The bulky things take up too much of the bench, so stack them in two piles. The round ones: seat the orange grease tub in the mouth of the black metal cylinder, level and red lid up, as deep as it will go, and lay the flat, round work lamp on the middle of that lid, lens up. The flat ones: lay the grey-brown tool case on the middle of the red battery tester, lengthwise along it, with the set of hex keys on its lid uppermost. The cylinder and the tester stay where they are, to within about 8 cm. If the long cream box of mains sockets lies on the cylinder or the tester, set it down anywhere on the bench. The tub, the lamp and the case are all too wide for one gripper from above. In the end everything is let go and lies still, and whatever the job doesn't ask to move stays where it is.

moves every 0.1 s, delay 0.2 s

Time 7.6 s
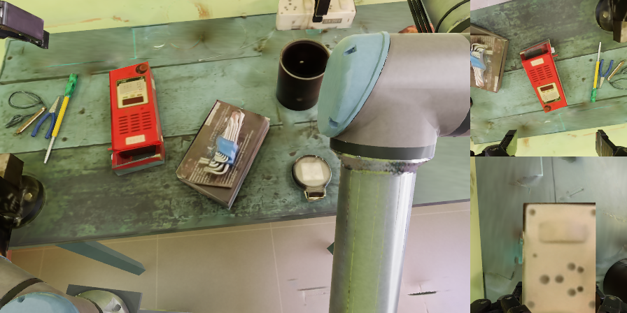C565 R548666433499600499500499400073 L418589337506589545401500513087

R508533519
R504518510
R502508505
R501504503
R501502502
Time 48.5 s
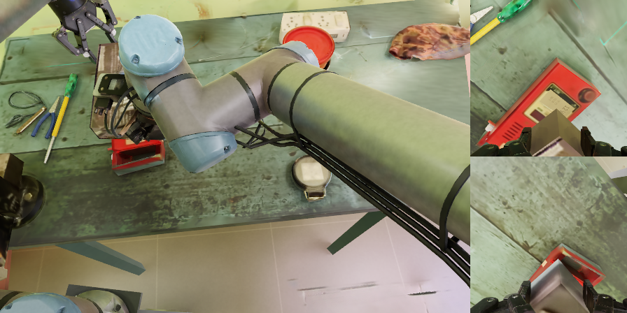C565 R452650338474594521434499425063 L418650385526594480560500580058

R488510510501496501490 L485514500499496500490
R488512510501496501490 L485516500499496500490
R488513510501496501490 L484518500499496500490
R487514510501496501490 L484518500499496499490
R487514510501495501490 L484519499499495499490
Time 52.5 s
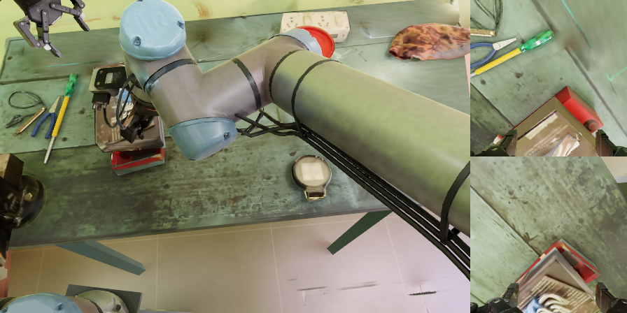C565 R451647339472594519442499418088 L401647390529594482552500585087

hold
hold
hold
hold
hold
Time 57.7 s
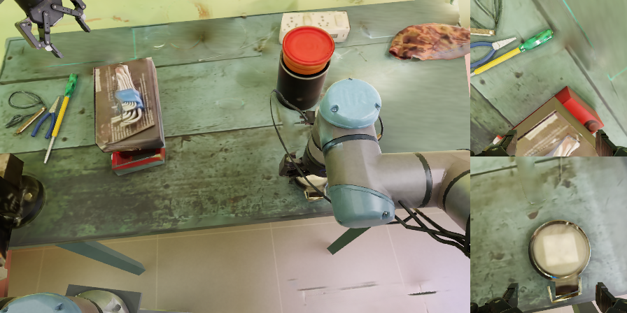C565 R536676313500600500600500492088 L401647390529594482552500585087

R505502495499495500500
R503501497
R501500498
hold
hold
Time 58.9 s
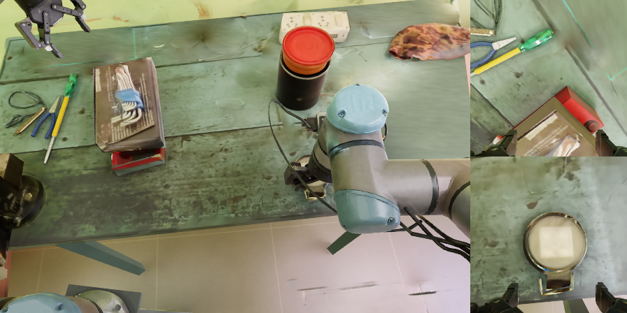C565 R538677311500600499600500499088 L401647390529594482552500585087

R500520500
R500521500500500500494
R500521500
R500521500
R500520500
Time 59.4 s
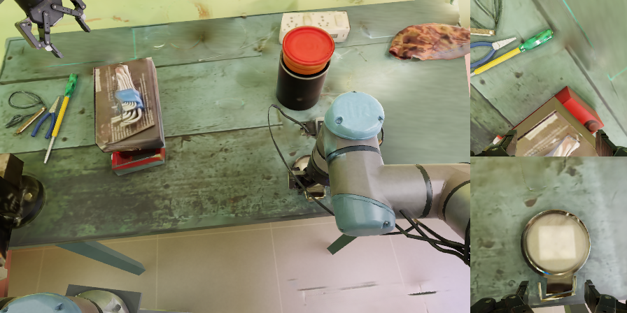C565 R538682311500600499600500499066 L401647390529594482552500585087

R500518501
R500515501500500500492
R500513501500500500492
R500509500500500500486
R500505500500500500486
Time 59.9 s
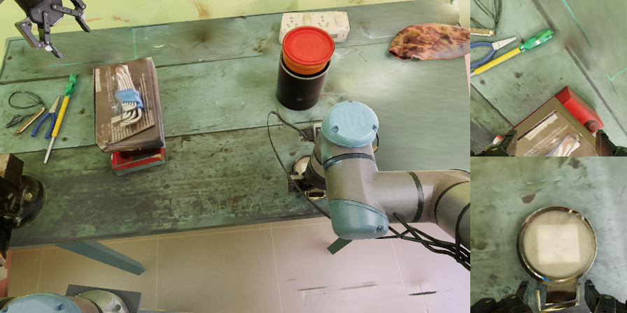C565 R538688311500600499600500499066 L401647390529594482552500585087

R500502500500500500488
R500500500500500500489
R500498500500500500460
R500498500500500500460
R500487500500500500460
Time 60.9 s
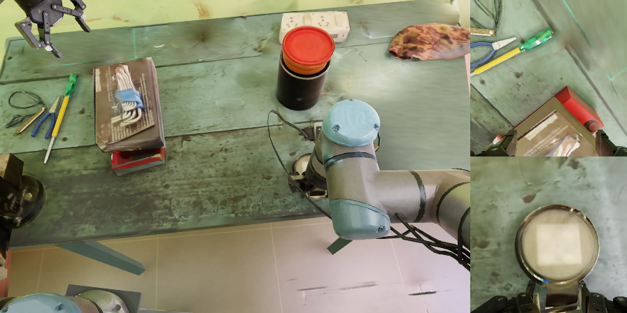C565 R538684310500600499600500499050 L401647390529594482552500585087

R500497502
R500498502
hold
hold
hold
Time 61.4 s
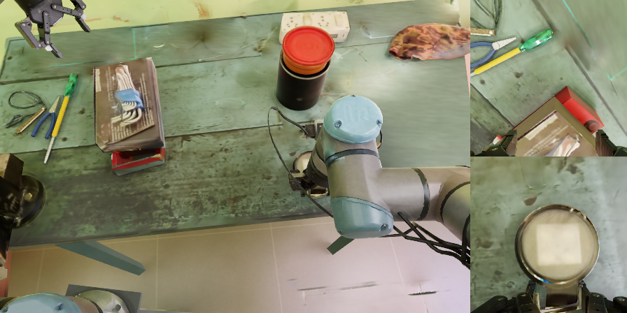C565 R538683311500600500600500499050 L401647390529594482552500585087

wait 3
R500487499
R500474499
R500451500
R500432502
R500422516
R499418529
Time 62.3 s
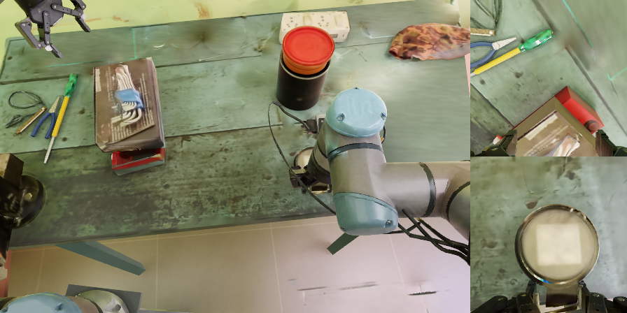C565 R538675311500600500600500499050 L401647390529594482552500585087

R498424547
R497431561
R497450551
R496456557
R496457561
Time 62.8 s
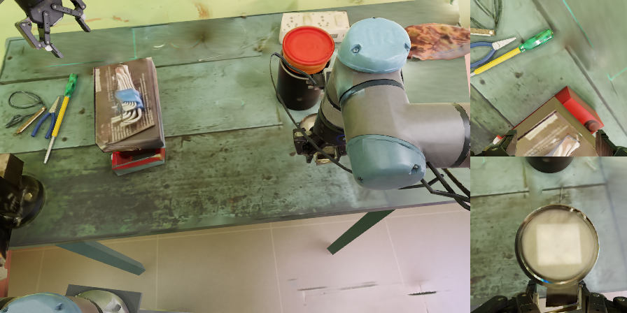C565 R538652323500600500600500499050 L401647390529594482552500585087

R495454570
R495451576
R496462560
R496462562
R496460564
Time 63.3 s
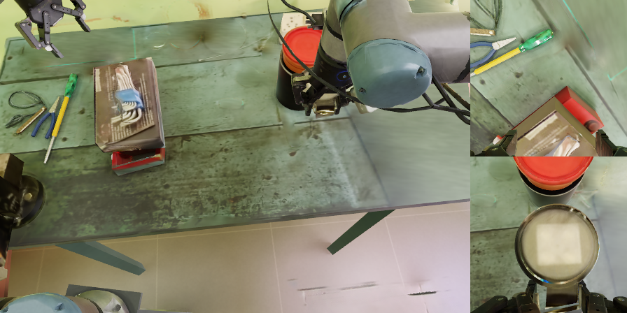C565 R537639343500600500600500499050 L401647390529594482552500585087

R497469550
R498478536
R499488520
R499494510
R500498505
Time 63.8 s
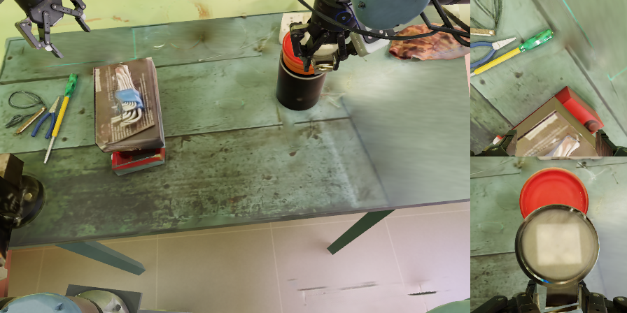C565 R536629358500600500600500499050 L401647390529594482552500585087

hold
hold
hold
R500501498
R500501498
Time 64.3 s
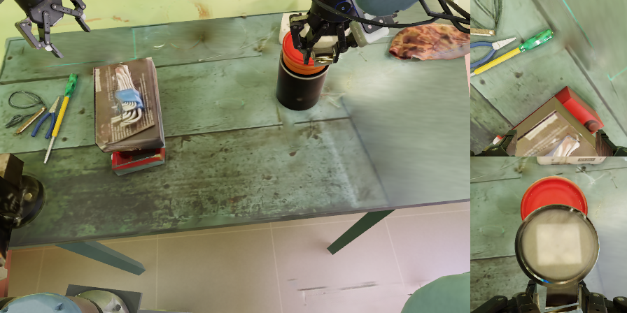C565 R536629359500600500600500499050 L401647390529594482552500585087

R500501498
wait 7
R500502506
R500504511
R500506517
R500509520
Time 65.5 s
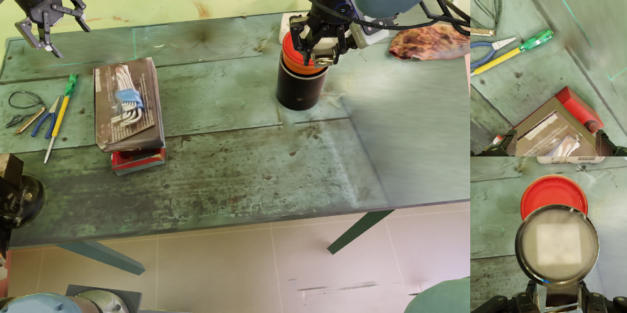C565 R536629359500600500600500499050 L401647390529594482552500585087

R500510522500499500490
R500510523
R500508520
R500510519
R500512518500499500490
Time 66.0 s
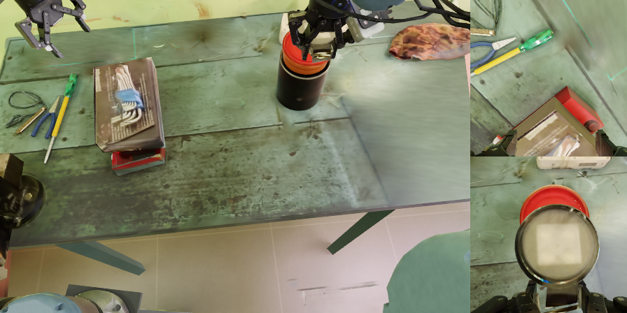C565 R536631365500600500600500500050 L401647390529594482552500585087

R500515518
R500517518499499500490
R500518518
R500517518499499500490
R500519513
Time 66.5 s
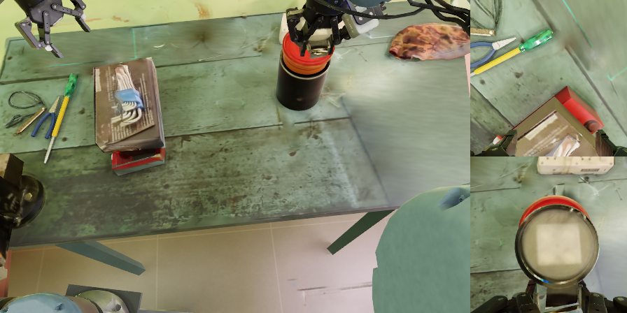C565 R536635371500600500600500500050 L401647390529594482552500585087

R500521509
R500518505
R500518503
R500517501
R500514501
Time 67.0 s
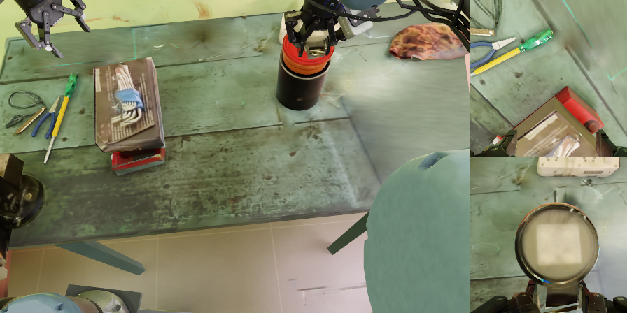C565 R536640374500600500600500501050 L401647390529594482552500585087

R501512500
R501508500500499500538
R501505500500499500538
R501503500500500500538
R500501500500500500538
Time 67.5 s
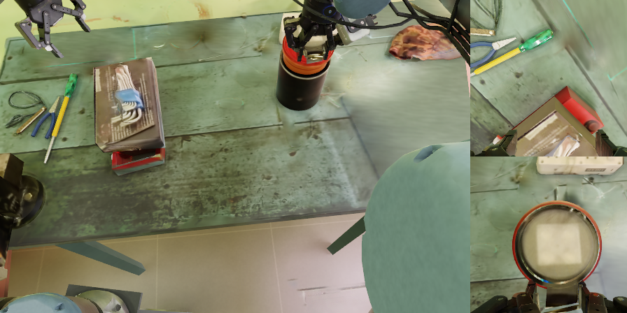C565 R536643374500600500600500501050 L401647390529594482552500585087

R500477499500500500530
R500453499500500500515
R500431499
R500416500
R500433499
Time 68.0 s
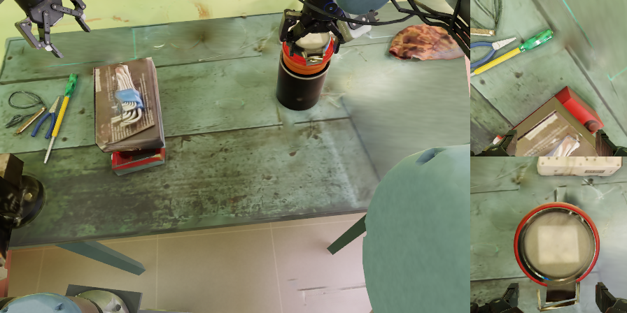C565 R536637374500600500600500502087 L401647390529594482552500585087

R500452499
R500472499
R500486499
R500493500
R500497500
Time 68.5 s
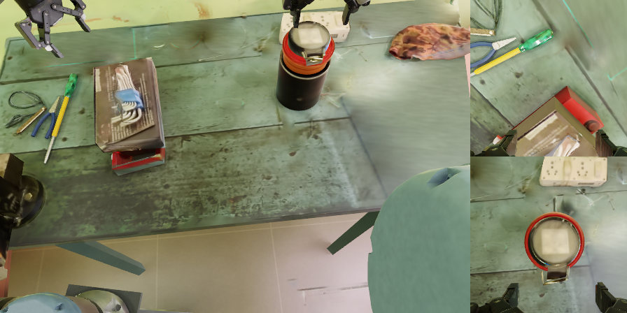C565 R536621374500600500600500502087 L401647390529594482552500585087

hold
hold
hold
hold
hold
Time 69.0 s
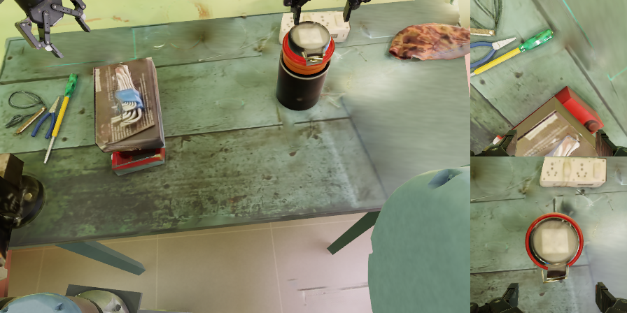C565 R536620374500600500600500502087 L401647390529594482552500585087

hold
hold
hold
hold
hold
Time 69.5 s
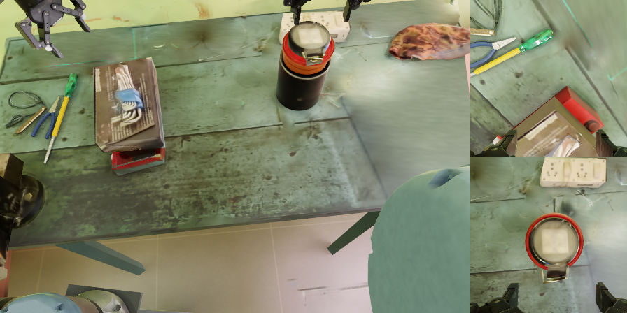C565 R536620374500600500600500502087 L401647390529594482552500585087

hold
hold
hold
hold
hold
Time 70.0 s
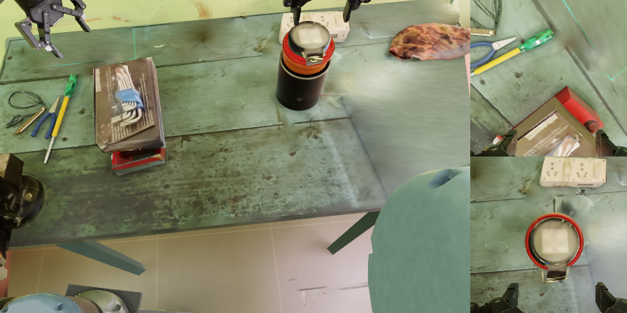C565 R536620374500600500600500502087 L401647390529594482552500585087

done
